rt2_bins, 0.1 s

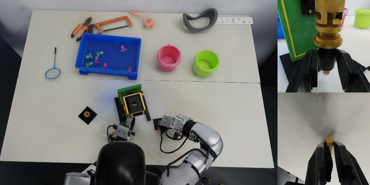R 224 -230 24, -7 -17 -98, 92 -39 0, 13. L 291 -2 68, 94 -34 -1, -34 -94 -1, 25. Camera 24 -32 1079, 35 0 -94, 2 -100 1

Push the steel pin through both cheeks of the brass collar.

0 129 128 134 138 128 118 255 128 128 129 127 127 128 255
